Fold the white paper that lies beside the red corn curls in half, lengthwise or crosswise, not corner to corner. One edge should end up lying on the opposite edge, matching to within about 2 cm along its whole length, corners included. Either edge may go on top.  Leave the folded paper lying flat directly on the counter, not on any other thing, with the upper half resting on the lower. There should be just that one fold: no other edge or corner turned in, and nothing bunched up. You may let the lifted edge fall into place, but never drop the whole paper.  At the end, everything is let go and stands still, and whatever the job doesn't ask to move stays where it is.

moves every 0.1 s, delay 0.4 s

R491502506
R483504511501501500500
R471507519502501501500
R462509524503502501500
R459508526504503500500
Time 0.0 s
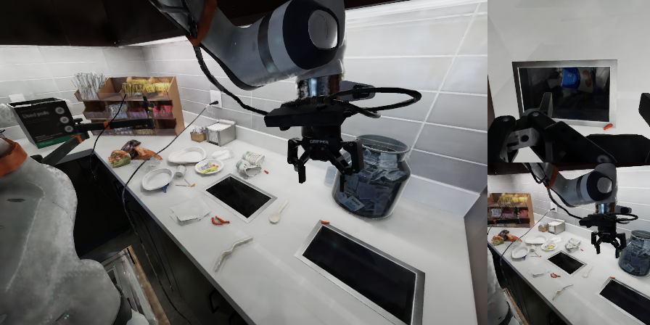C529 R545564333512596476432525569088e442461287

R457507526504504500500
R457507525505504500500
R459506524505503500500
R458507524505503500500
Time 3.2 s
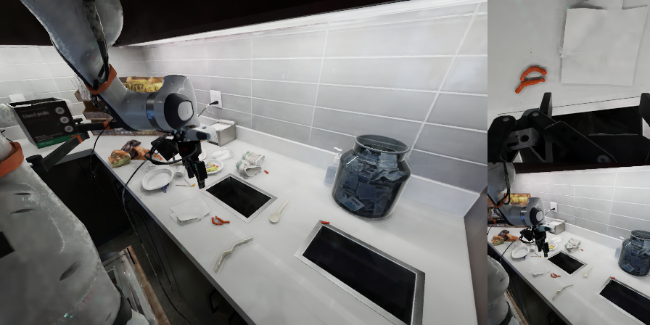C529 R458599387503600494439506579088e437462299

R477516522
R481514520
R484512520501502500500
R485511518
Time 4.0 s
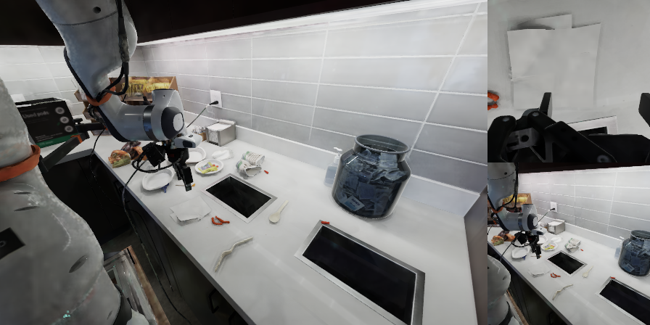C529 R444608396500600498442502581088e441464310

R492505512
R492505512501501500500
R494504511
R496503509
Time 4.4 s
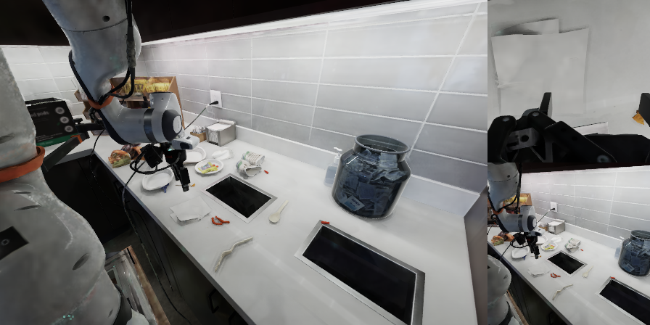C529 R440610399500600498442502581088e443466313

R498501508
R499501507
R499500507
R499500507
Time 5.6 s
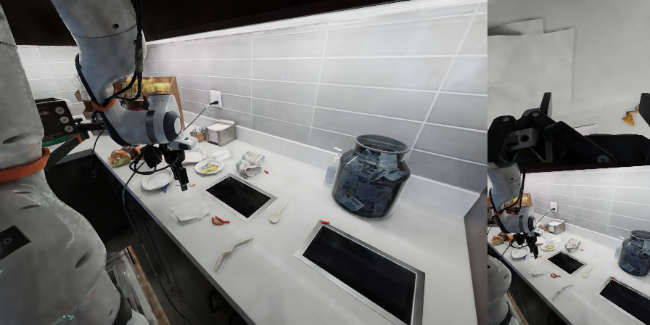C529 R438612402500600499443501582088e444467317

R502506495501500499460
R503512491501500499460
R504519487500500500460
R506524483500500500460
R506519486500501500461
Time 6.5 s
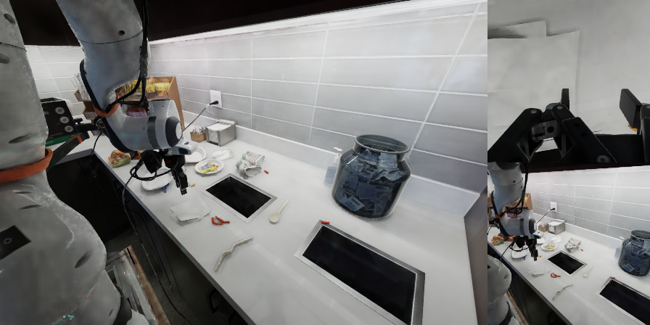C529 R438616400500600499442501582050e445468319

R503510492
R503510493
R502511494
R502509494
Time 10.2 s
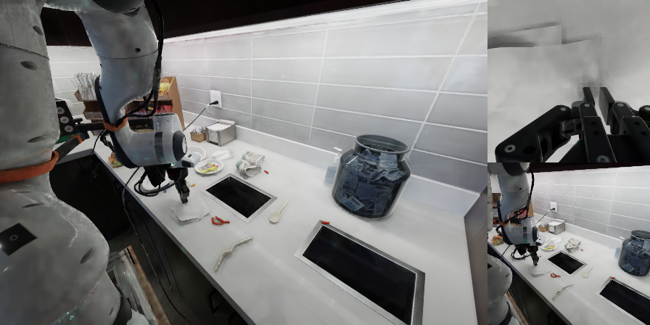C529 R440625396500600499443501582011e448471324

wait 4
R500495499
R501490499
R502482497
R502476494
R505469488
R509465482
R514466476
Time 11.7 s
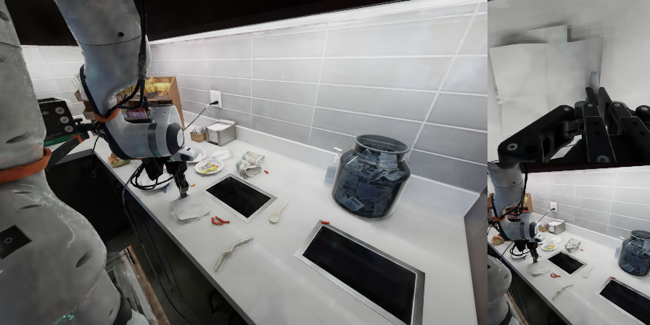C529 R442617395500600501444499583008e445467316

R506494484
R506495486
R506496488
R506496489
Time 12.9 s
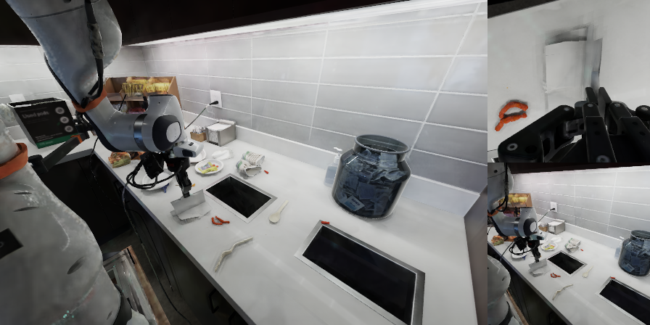C529 R448609385502600501444500583008e437462302

hold
R499500502
R499500502
R499500503
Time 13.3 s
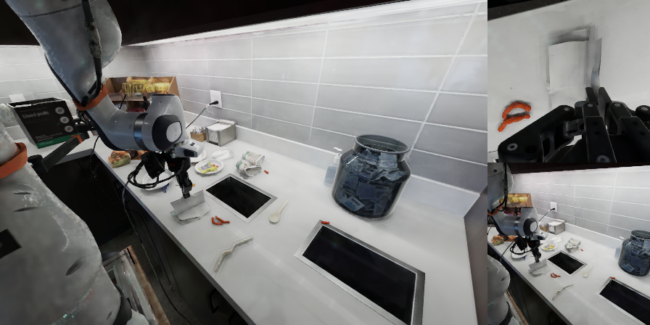C529 R449609384500600499443501582008e437462302

R500500503
R500500502
hold
hold
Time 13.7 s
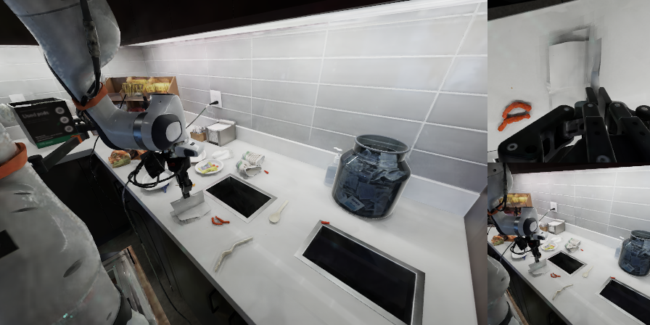C529 R449609384500600499442501582008e437462301

hold
hold
hold
hold
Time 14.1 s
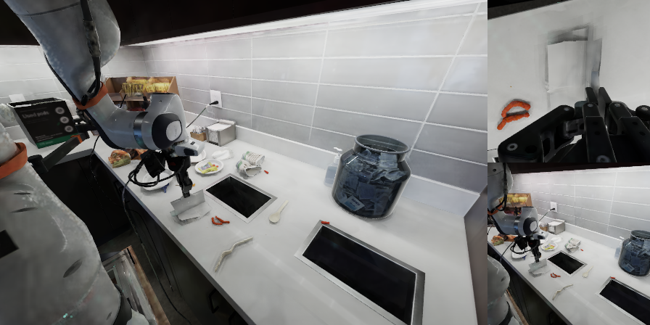C529 R449609384500600499442501582008e437462301

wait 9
R501500500507501504491
R501500500514501509491
R504501496520500512491
R507502490523499512491
R510502484524499511491
R511501483526499511491
R513501481528499511491
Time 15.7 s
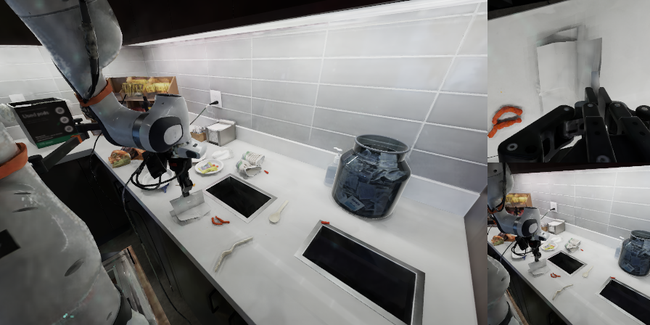C529 R448609386492600506445491583008e437462302

R515502480529499512491
R515504479531499514491
R514506480532500515491
R517509480532501515491e529504509
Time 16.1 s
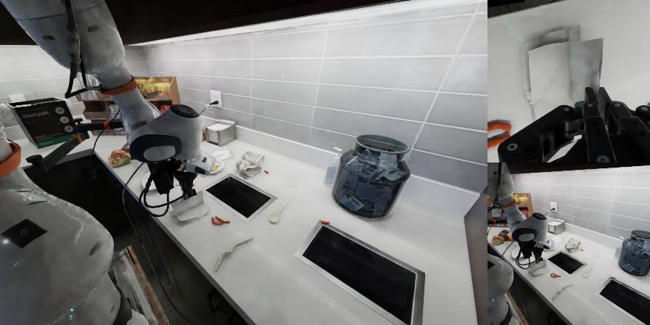C529 R448611384477594524449467579008e438462301

R519513479529501514491
R517514480519501508491
R511518481510501504491
R503519484505500503491
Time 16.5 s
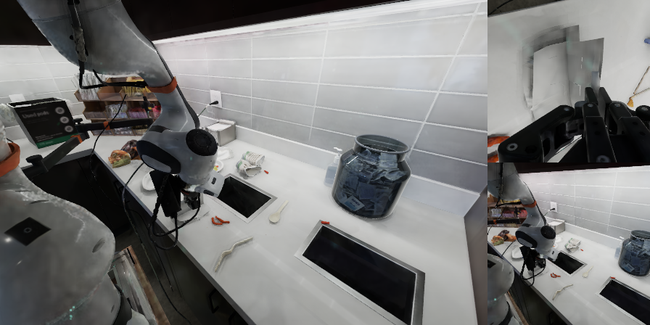C529 R450611381463580546456441567008e442462301

R499517486503499502491
R500515487
R502516487
R502516488
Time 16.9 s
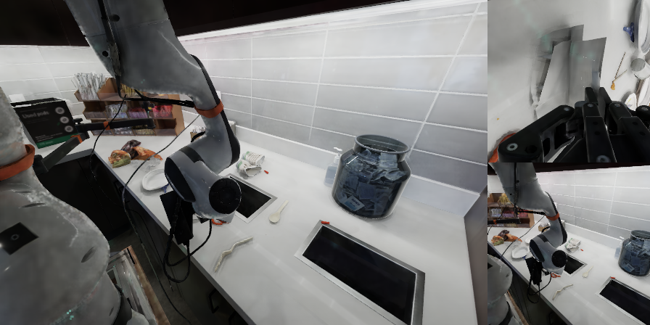C529 R455613378456563564464422552008e451464306

R502516488
R502515488
R502513488
R501512489
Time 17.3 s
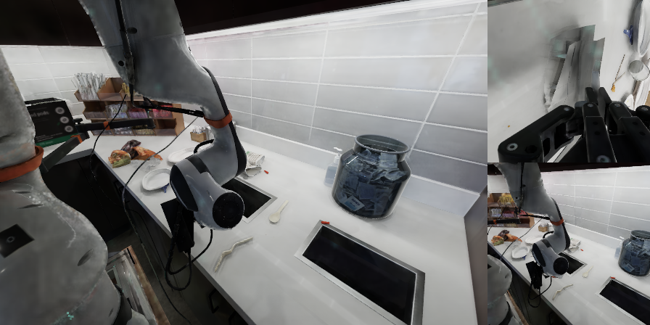C529 R456616377454560566465420548008e454466310

R501509489
R500508490
R500507490
R500506490
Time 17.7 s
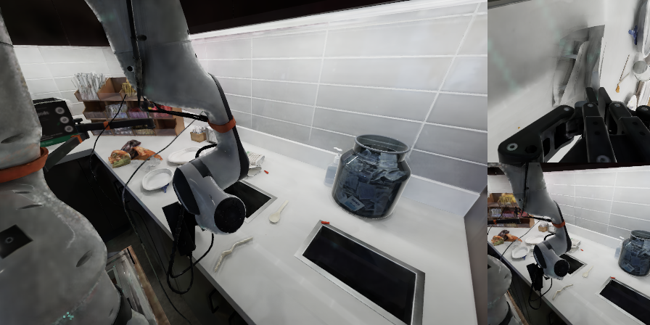C529 R456618376454560566465420548008e456467312

R500506490
R499506491
R499505492
R498503493
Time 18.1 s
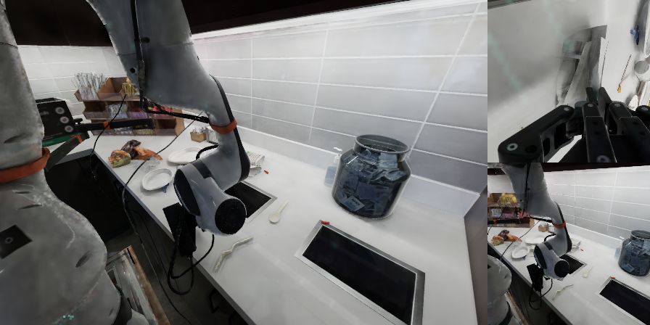C529 R456619376454560566465420548008e456467313

R498501495
R499499497
R500499498
hold
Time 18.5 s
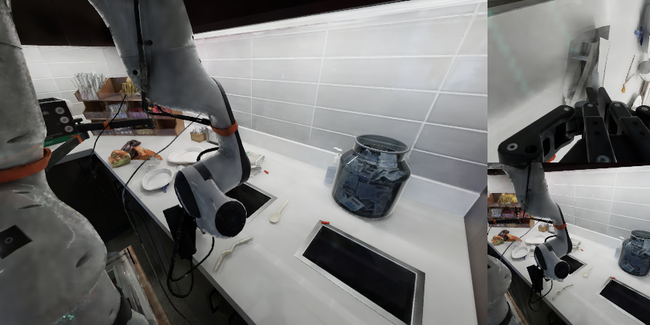C529 R457620374454560565465420549008e457468314

hold
R501498500
R500498500
R500497500
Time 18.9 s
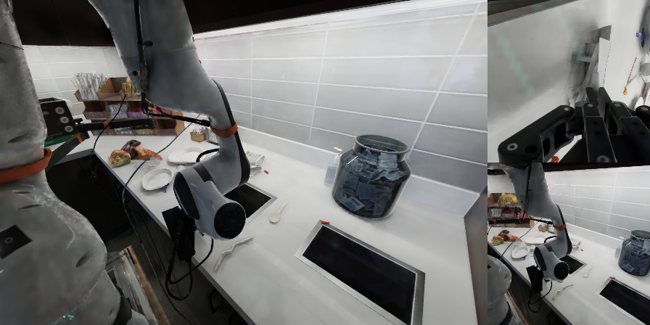C529 R456621374454561565465421550008e457468314

R500497501
R499498500
hold
hold
hold
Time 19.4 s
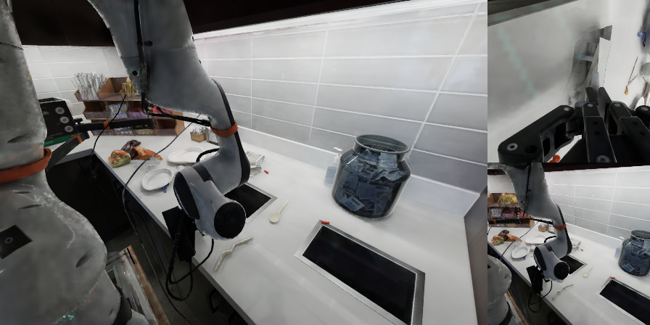C529 R456621373455561565465421550008e457468314

hold
R500500501500500501514
R500500501500500501509
R500500501500500501509
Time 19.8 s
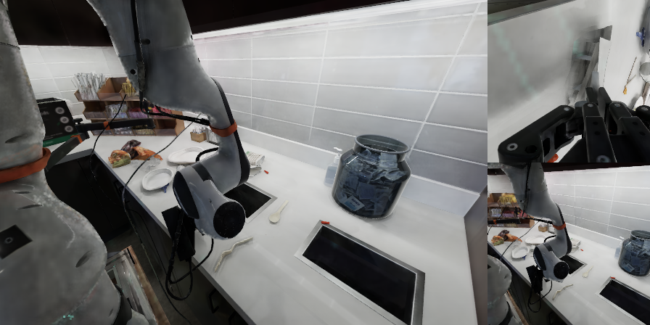C529 R456620373455561565465421550008e456468313

hold
hold
hold
hold
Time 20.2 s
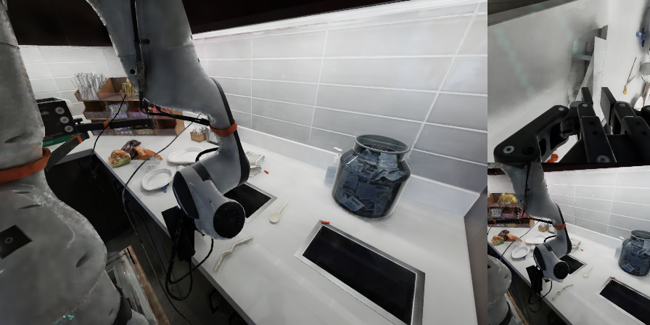C529 R456620373455561565465421550018e456468313

hold
hold
hold
hold
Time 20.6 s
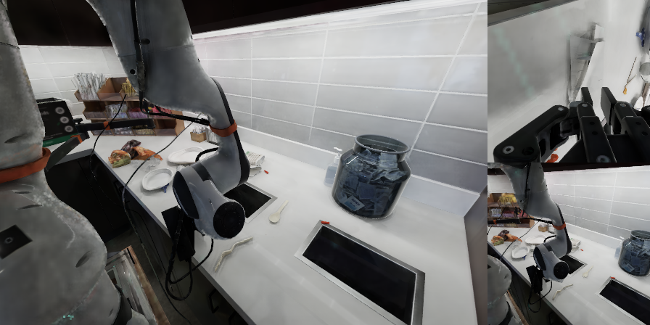C529 R456620373455561565465421550017e456468313

hold
R503495497497500499505
R506490493494500496505
R508479490488500491521
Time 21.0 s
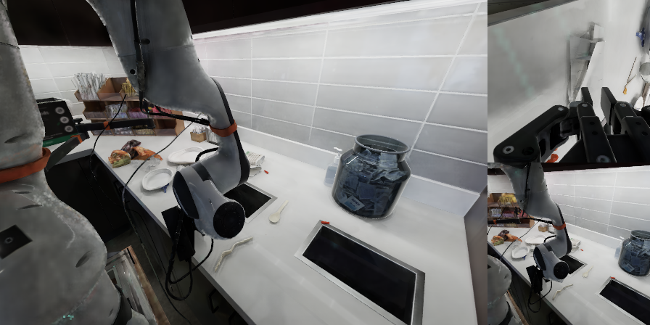C529 R456620373455561565465421550017e456467313

R509468489483500487517
R503456491480500484540
R497448494479500483536
R494444496480500482540
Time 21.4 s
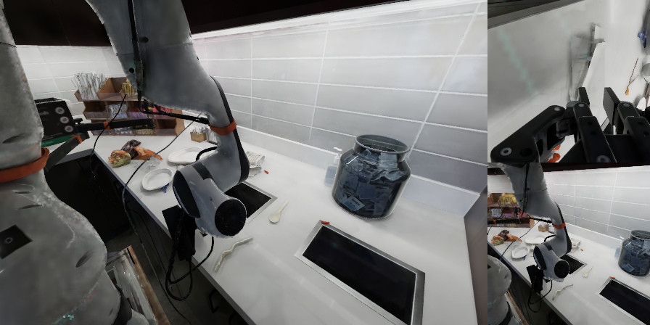C529 R457620372455564563464423553023e455467310

R493445497480501481536
R495460495487502486527e454502436
R497476493493503490518e468504457
R500489491497503494508
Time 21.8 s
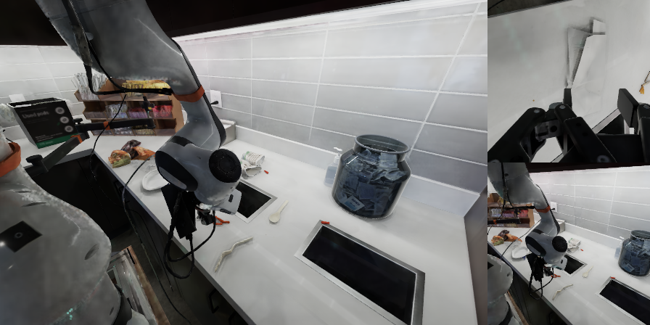C529 R460611371463581546454441567056e444462295

R502499490499502497500
R502503491
R501503494
R501503495
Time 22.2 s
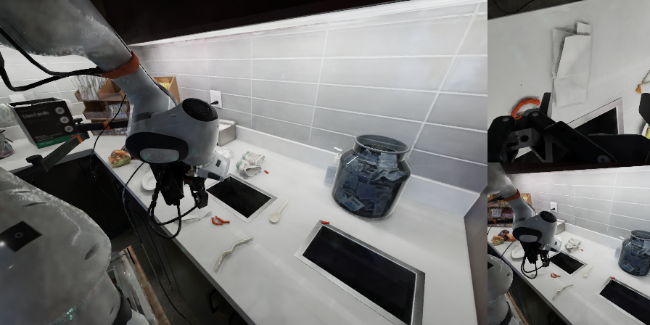C529 R458599372473590535448456573088e433461278

R500502497
R500501498
hold
hold
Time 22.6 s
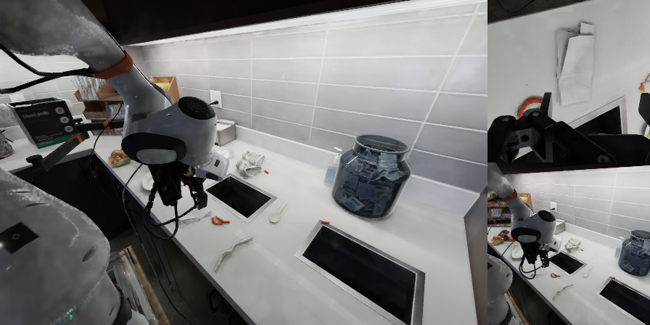C529 R459599371475590534449457574087e431461276

hold
hold
hold
hold
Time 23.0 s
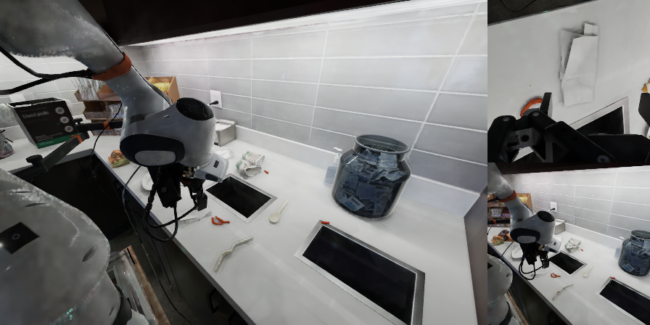C529 R459599370476591534448458575087e431461276

hold
hold
hold
hold
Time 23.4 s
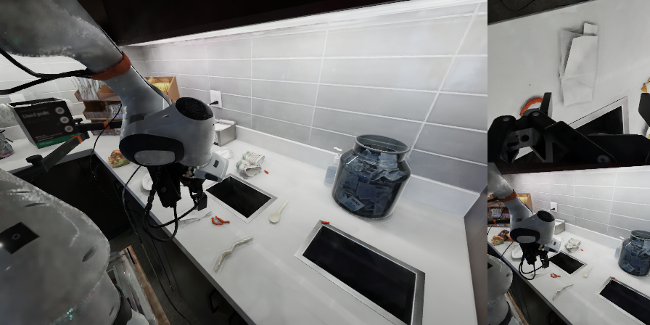C529 R459599370476591534448458574087e431461276

hold
hold
hold
hold
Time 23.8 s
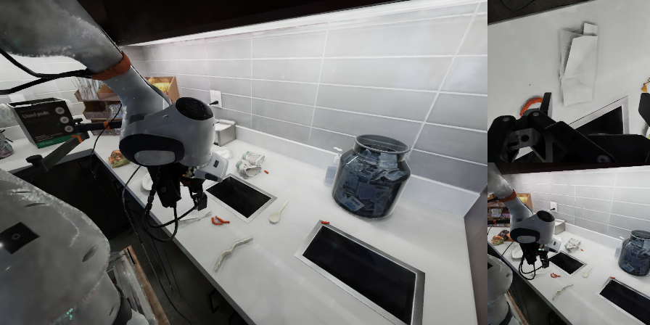C529 R459599370476591534448458574087e431461276

hold
hold
hold
hold
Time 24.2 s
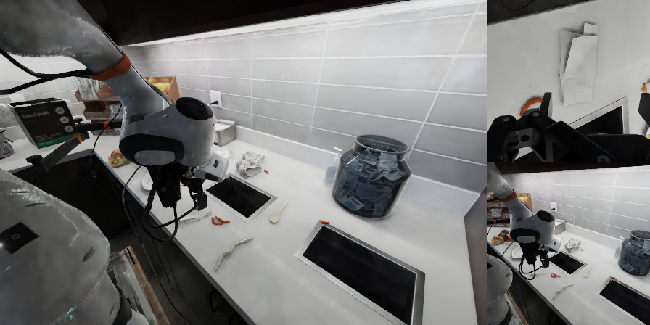C529 R459599370476591534448458574087e431461276

done
